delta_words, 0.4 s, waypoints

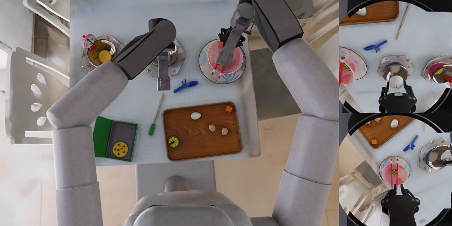R 209 836 380, -1 100 0, -89 -1 45, 15. L -28 888 384, -2 96 28, -100 -1 -4, 53. Camera 1012, 0 99 15, 100 0 0

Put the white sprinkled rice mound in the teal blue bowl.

R right 0 tipaway 0 close 1 L down 10 away 10 tipnear 1 ccw 1 tipright 1 close 41
